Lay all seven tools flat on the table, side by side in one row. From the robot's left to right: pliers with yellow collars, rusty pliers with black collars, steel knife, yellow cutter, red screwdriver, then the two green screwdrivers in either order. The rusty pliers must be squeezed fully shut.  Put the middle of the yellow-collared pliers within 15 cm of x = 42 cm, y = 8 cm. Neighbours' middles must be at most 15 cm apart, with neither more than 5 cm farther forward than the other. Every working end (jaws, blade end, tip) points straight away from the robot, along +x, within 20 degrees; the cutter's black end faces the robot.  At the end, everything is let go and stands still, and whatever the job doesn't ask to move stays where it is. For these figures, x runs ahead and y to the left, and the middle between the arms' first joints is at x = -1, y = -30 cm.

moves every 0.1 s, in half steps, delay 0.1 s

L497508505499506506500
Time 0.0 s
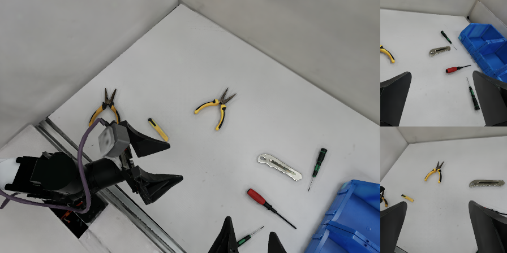C567 R529614249526509596591531472089 L491624282592502539536462415090

L496514511500514510500
L492528519500526518495
L490536516499538524495
L489536509502550527493
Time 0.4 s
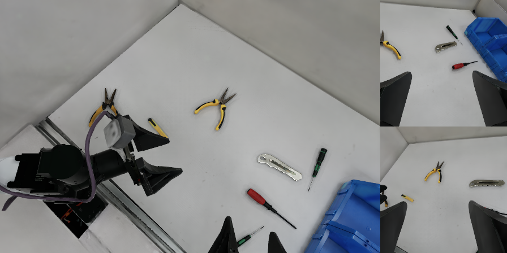C567 R529614249526509596591531472089 L489629289592511537538464415085

L490532498503560529500
L491530489504568527494
L491532486506572529500
L490540488507572531493
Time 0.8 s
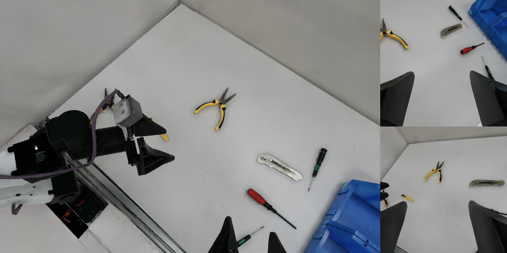C567 R529614249526509596591531472089 L487635296595525520528468409079

L487538487508572529495
L485532491511570527493
L482534497513568525500
L480532501516566523494
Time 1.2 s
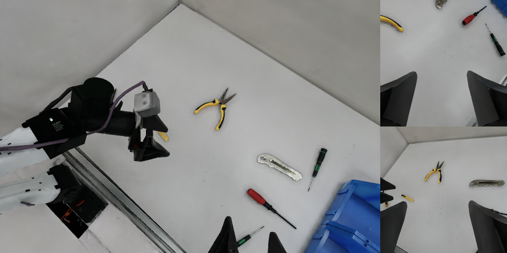C567 R529614249526509596591531472089 L486643300590544496509472404071

L477536503516564523500
L474542506517562525493
L472542507517562525495
L469542510517560525493
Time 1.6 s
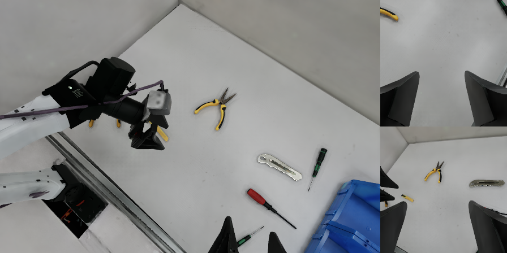C567 R529614249526509596591531472089 L484649306578558478488479403064

L469542512517558525500
L467542514520556525493
L465544518523554525500
L464546522524552527493
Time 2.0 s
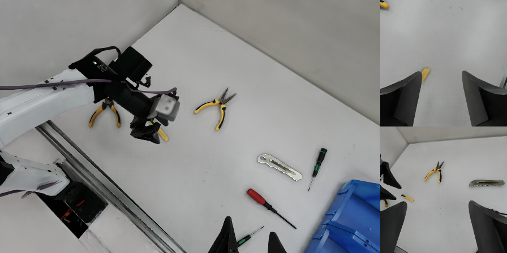C567 R529614249526509596591531472089 L483656310563570466467485407056

L462548526526552528500
L463548530527550527493
L464548532529550526500
L466546531527546524493
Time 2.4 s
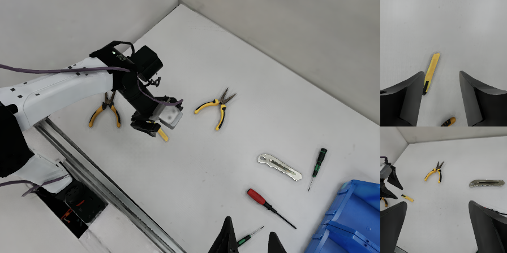C567 R529614249526509596591531472089 L479663316546582465449492414049

L469540528526544523500
L475534523522538518500
L480526516520532515495
L485522513514526511495
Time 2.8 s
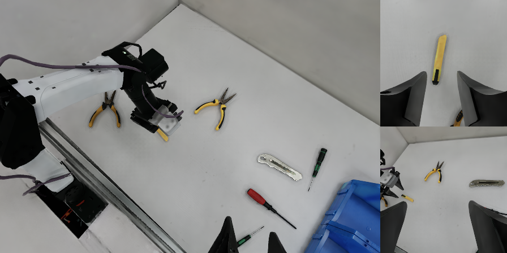C567 R529614249526509596591531472089 L476669321533589470436497423044

L488518507510522510500
L490520503508520509500
L491520502506518508500
L493522501506518508500
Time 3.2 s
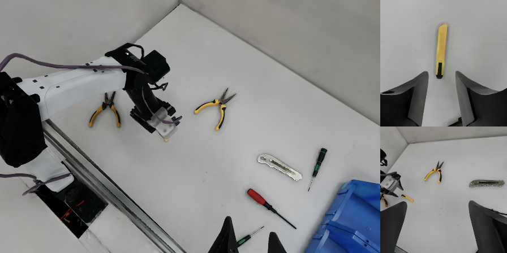C567 R529614249526509596591531472089 L475671323527592473430500428041

L492522499506518508500
L491520495504514507500
L492516491499510506500
L493512488497508505500
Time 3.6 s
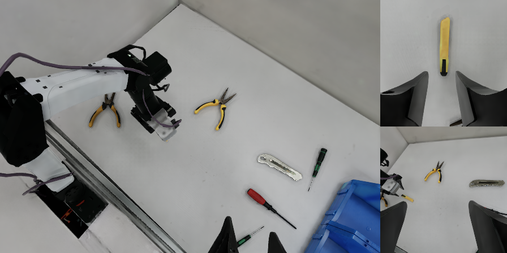C567 R529614249526509596591531472089 L475672325525594476427502432041

L494510487495506504500
L495510484494506505500
L495510484494506505500
L495510484494504505500
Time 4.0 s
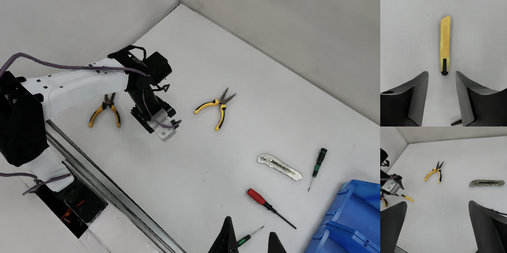C567 R529614249526509596591531472089 L475673325524594476426502433041

L494506487495504504500
L494502489
L495500494
L496500495
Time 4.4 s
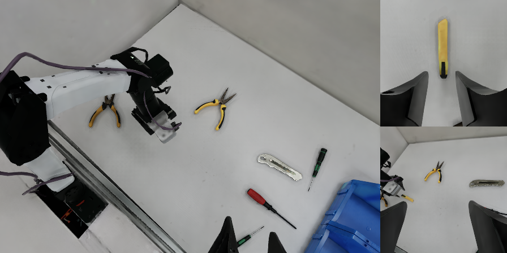C567 R529614249526509596591531472089 L475674324523594475425501434041

L496498495
hold
hold
hold
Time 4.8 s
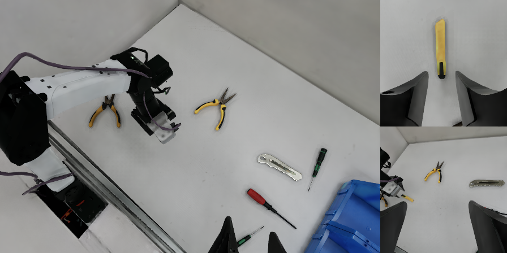C567 R529614249526509596591531472089 L475674324522594474425500434041

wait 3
L504504499
L507508496
L510514497
L511512501
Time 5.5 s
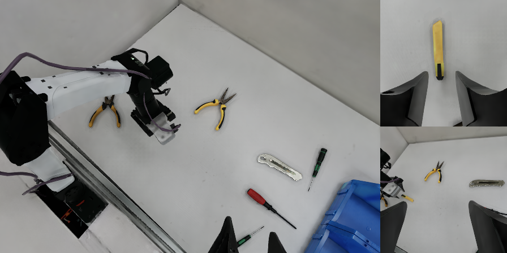C567 R529614249526509596591531472089 L474675322521594473424498435041

L513514503
L514516504
L517520505
L517518505
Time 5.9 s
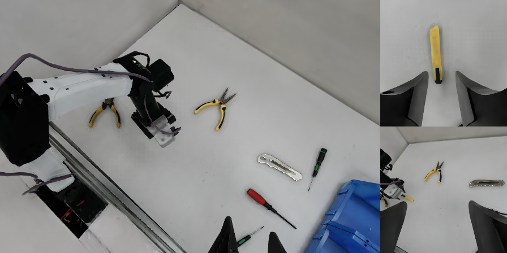C567 R529614249526509596591531472089 L475676321521594473423498436041

L513520507
L511520507
L509522508
L510524510
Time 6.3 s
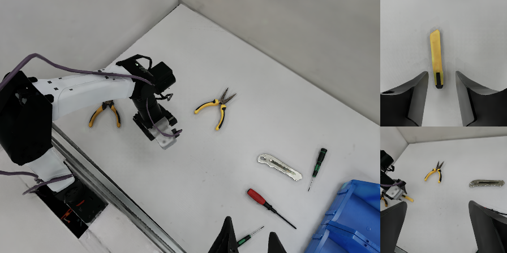C567 R529614249526509596591531472089 L475678321520594473423498436041

L510524510
L510522510
L510522510
L510522510
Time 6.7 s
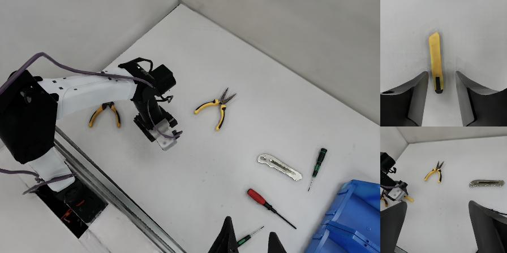C567 R529614249526509596591531472089 L475681321520594472423498436041

L510522510
L509524508
L510524510
L510524510
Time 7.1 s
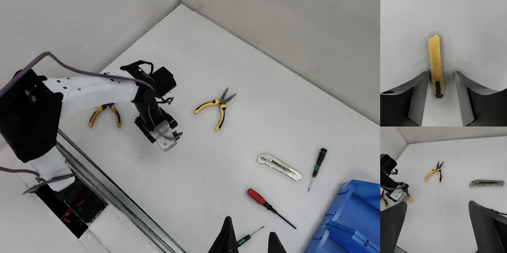C567 R529614249526509596591531472089 L475683321520594473423498436040

L500500500500500500500
hold
L500498500
hold
L501500502502500499460
L503500503502500499460
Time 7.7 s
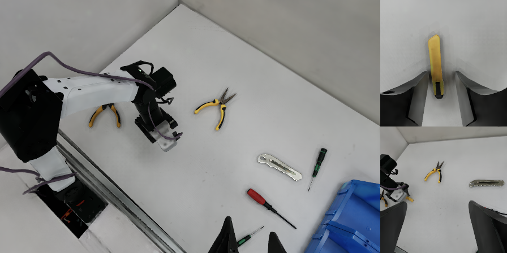C567 R529614249526509596591531472089 L475683321520594473423498436026

L503500503502500499475
L503498503502500499488
L503498503502500499487
L503498503502500499487
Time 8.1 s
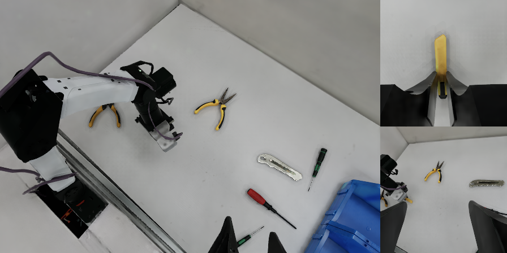C567 R529614249526509596591531472089 L475683321520594472423498436014

L503484503
L503468503
L503442503
L504416505
L506422508
L504442505
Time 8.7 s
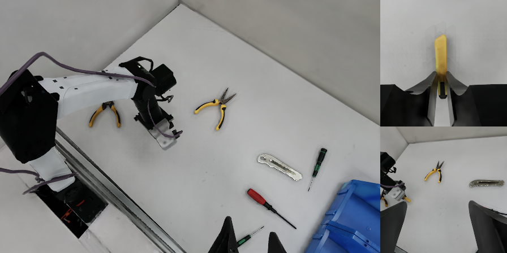C567 R529614249526509596591531472089 L476677321520594473423498436014

L499470498
L499484498
L503484503
L507484505
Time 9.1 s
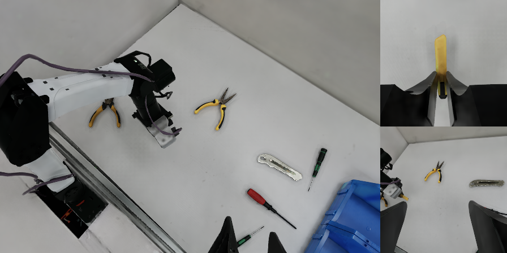C567 R529614249526509596591531472089 L475675320519594472423496436014

L508486506
L505490503
L503494503
hold
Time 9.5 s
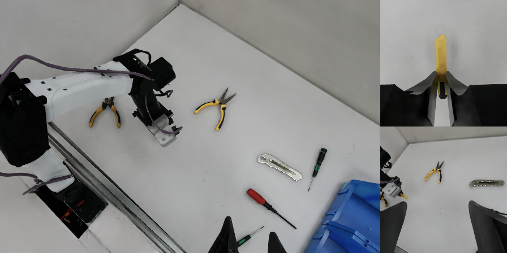C567 R529614249526509596591531472089 L476673321521594473423498436014

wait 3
L507500499500490500490
L514498499500482500490
L527494496500468500490
L540490496502458499490
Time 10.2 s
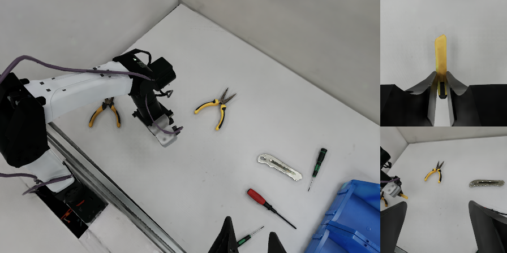C567 R529614249526509596591531472089 L476673320520594473426497433014

L549488496502448499490
L556486499503440497490
L558486502503436497490
L557488503503432497490
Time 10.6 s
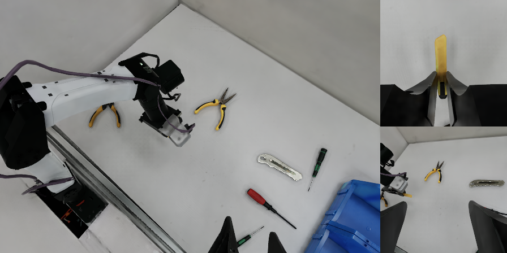C567 R529614249526509596591531472089 L482671318525594478442496419014

L558490504503432495490
L558492504503430495490
L559494506503430495490
L563496508505430496490
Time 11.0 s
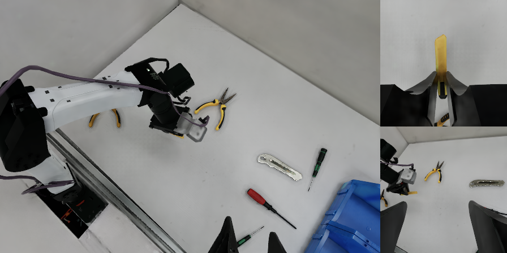C567 R529614249526509596591531472089 L488670316529595486466496406014

L564498509505430496490
L564504509505430496490
L563514508503430497490
L562520506502430499490
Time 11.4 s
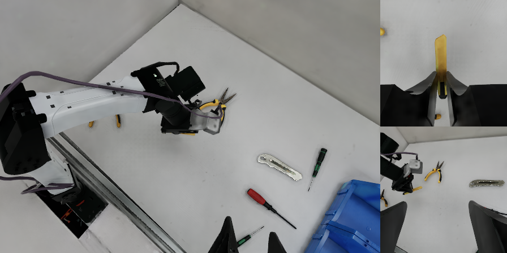C567 R529614249526509596591531472089 L495667315532595497494499400014

L563522508502430499490
L564518509502430496490
L564516509503430495490
L564516509505430496490
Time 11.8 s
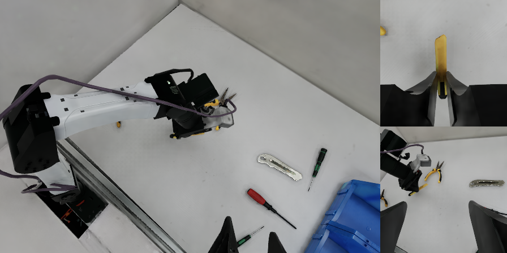C567 R529614249526509596591531472089 L502668313531595506522499402014

L564518509505430496490
L564518509505430496490
L560520508503430497490
L558520507504430499490
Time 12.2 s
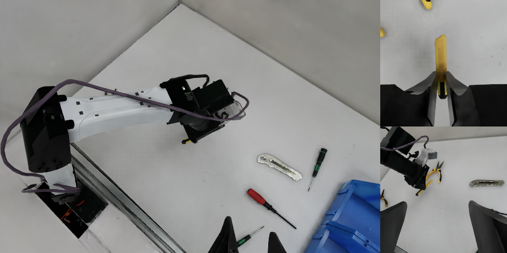C567 R529614249526509596591531472089 L510668312529594515548499412014

L551522505503434500490
L542526504504436502490
L532538505503442503490
L529548507503448503490
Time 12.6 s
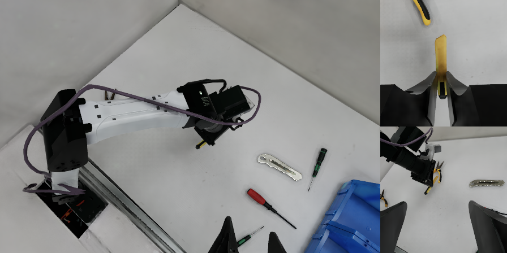C567 R529614249526509596591531472089 L517668311525594523568499427014

L519564508503460503490
L512574511504472502490
L507568512506482501490
L509564514506488501490
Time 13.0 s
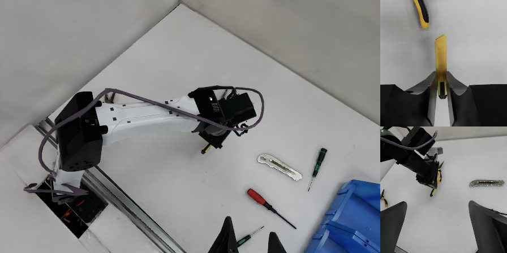C567 R529614249526509596591531472089 L518673310520595524577500437014

L511560514506490501490
L511558514506492498490
L507560512506492501490
L504558512506492501490
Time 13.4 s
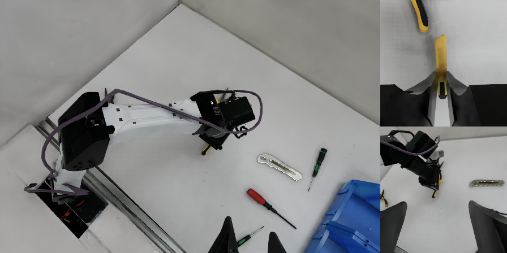C567 R529614249526509596591531472089 L519677310520595525578500437014

L509556514507492499490
L507556512507492499490
L504552512506494501490
L506532511506494501534
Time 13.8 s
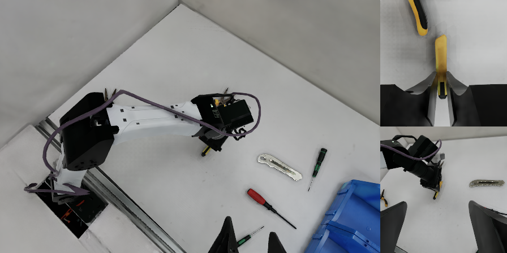C567 R529614249526509596591531472089 L519680310520595525578500438014

L506514511506494501534
L506512511506494501530
L506512511504494499500
L506512511504494499500
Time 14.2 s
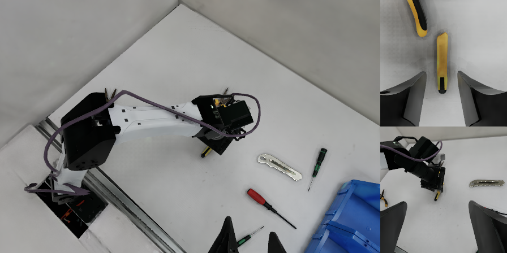C567 R529614249526509596591531472089 L519681310520595525578500438046

L506514511504494499500
L506514511506494501500
L506514511504494499500
L506514511504494499500
L506514508
L505512506
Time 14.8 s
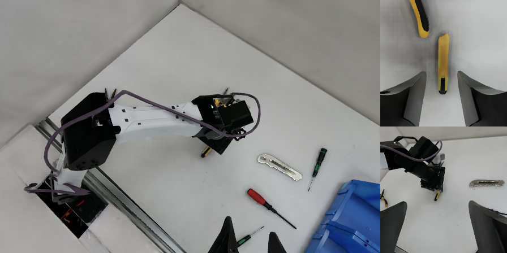C567 R529614249526509596591531472089 L519681311519594527579501439046

L504508505
L503504503
hold
hold
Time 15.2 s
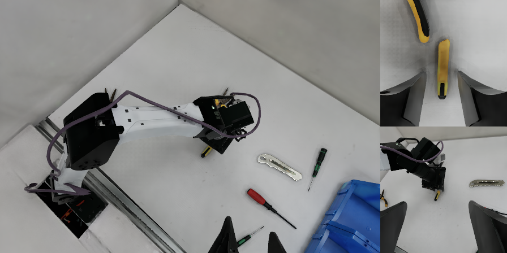C567 R529614249526509596591531472089 L520682311520594528580501440046

hold
L496502498
L496502498
L496502498
L496502498
L496502498
L496502498
L496502498
L496502498
L496502498
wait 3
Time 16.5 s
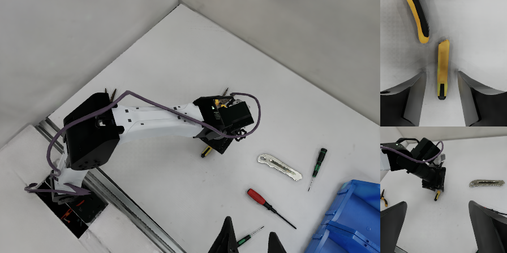C567 R529614249526509596591531472089 L520682311519594528580501440046

hold
L499474498
L499450498
L504406499500504500500
L517364499503508495500
L536370491507524489500
L543396480511540488500
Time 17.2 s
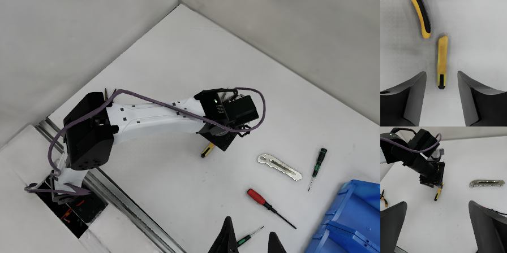C567 R529614249526509596591531472089 L523671312521594528579501439046

L547434469512552490500
L556452467514558486500
L568456470512560480500
L579460477513562474500
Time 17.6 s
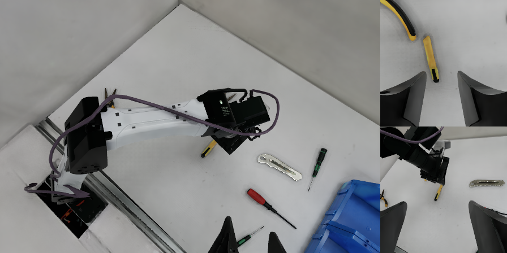C567 R529614249526509596591531472089 L528667307528592527563503422046

L589462479512562470500
L595462477510562468500
L598466474509564467505
L599470473509564467505
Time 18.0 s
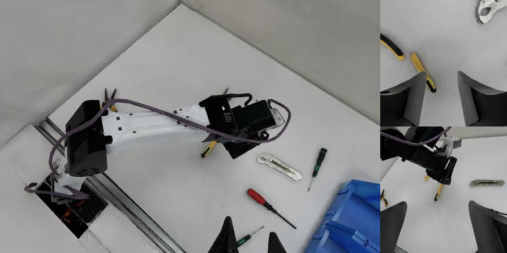C567 R529614249526509596591531472089 L536665305542588521541502409047

L601474472506566467505
L601472469506566467500
L603468468502566465500
L602466466501566463500
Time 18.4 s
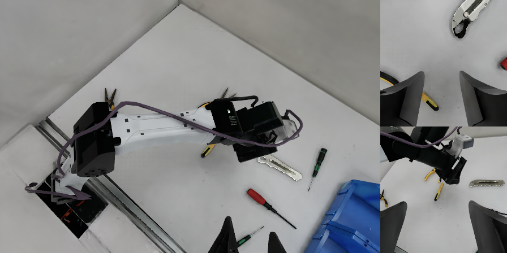C567 R529614249526509596591531472089 L546666302554584509516500401052

L599464463499566464500
L596466463498566463500
L595476464497566464500
L590486465495566465500
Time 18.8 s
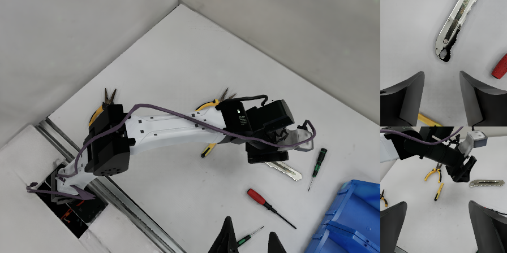C567 R529614249526509596591531472089 L556666299562578494492499400052

L568484473494550471500
L552496475495542475500
L536500481496532480500
L540498488497528477500
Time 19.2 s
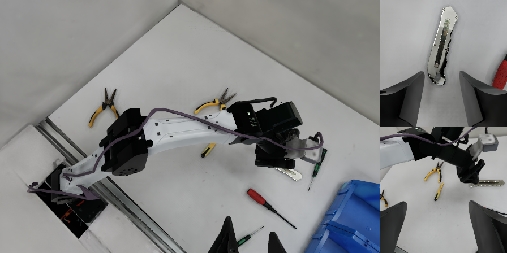C567 R529614249526509596591531472089 L564670294564573477469497405052

L541500493497524477500
L537496495496520480500
L537488498496518480500
L536482497498516478500
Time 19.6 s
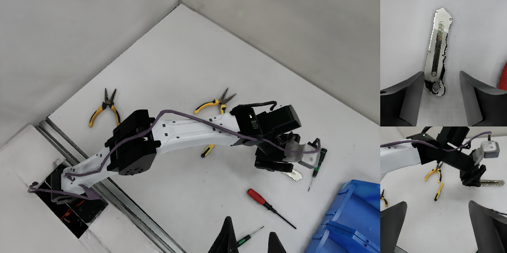C567 R529614249526509596591531472089 L566675293563572471463496407052

L534480498498516478500
L533482496496516480500
L532486498498516481500
L527486498497512484500
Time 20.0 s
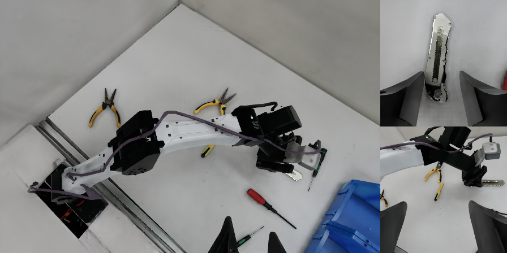C567 R529614249526509596591531472089 L568676293564570469459497409052

L524478501497510484500
L524470501497510484500
L524466501499508483500
L524468501499508483500
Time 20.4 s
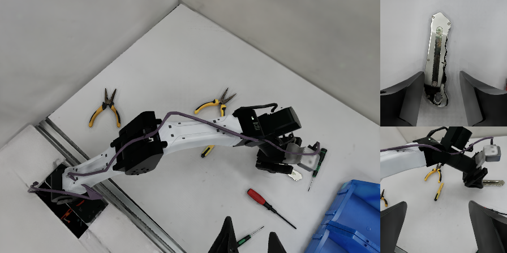C567 R529614249526509596591531472089 L568678293564570467458497410052

L521472501499508486500
L518474500497506487500
L514478501500504490500
L508490501499502496500
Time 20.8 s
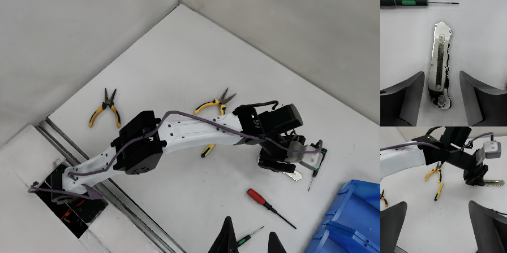C567 R529614249526509596591531472089 L571675293567566465455498411052

hold
hold
L496506498
L493510498
